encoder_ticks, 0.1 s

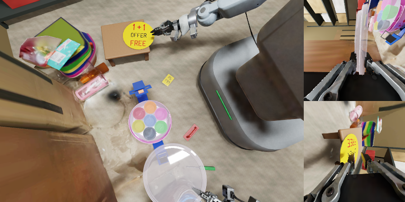R joints -119 75 54 95 -59 6 18, 194 -531 198, 85 -34 -40, 39 -11 91, 22. L joints 66 -19 26 -82 57 -17 -64, 349 247 308, 60 -80 0, 0 0 -100, 15. Camera 418 -16 937, -8 -19 -98, -92 39 0
690,2898,2666,3129,1377,2115,2256,22,2802,1827,2343,1116,2695,1855,1323,15

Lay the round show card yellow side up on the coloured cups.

719,2908,2609,2997,1367,2120,2458,25,2802,1827,2343,1116,2695,1855,1323,0
